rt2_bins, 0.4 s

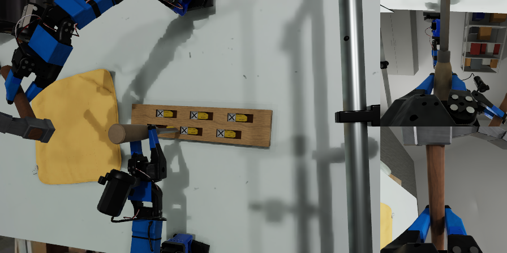R 196 -54 356, 59 81 0, 25 -18 95, 16. L 26 10 208, 6 -100 -3, 100 6 -4, 29. Camera -273 -21 699, 38 2 -93, -92 -3 -38

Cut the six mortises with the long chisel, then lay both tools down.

0 128 128 128 128 128 128 255 119 128 123 127 128 120 255
